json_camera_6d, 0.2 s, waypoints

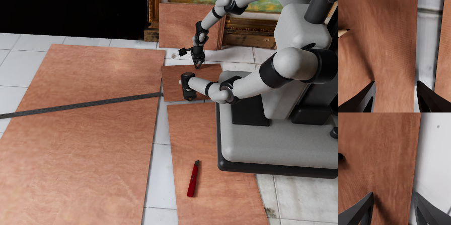R 160 -277 1591, -2 74 68, -10 -67 73, 44. L 110 -86 1443, 12 45 89, 5 89 -46, 46. Camera 1110, 0 -61 -79
{"right": {"position": [0.160, -0.277, 1.591], "rotation": [-0.995, 0.054, -0.086, -0.100, -0.675, 0.731], "gripper": 0.044}, "left": {"position": [0.110, -0.086, 1.443], "rotation": [0.992, -0.097, -0.080, 0.050, 0.889, -0.456], "gripper": 0.046}}

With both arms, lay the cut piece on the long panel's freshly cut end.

{"right": {"position": [0.166, -0.278, 1.594], "rotation": [-0.996, 0.046, -0.070, -0.082, -0.677, 0.732], "gripper": 0.034}, "left": {"position": [0.107, -0.083, 1.444], "rotation": [0.992, -0.084, -0.089, 0.034, 0.889, -0.457], "gripper": 0.034}}
